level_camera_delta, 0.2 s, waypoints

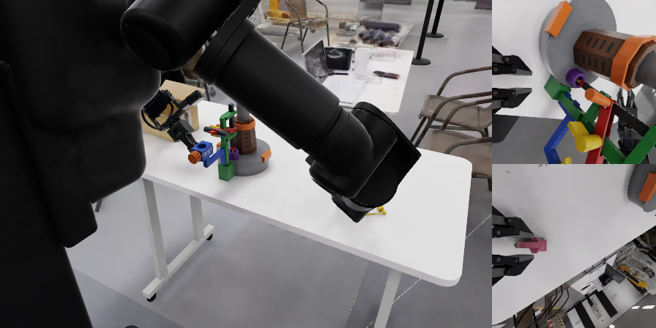R 278 597 873, 20 46 86, 68 -70 21, 26. L -145 575 994, 63 65 -42, -16 -43 -89, 20. Camera 631, 0 52 85, 100 1 0

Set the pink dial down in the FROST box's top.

R501504507500499500501 L500500500500500500499
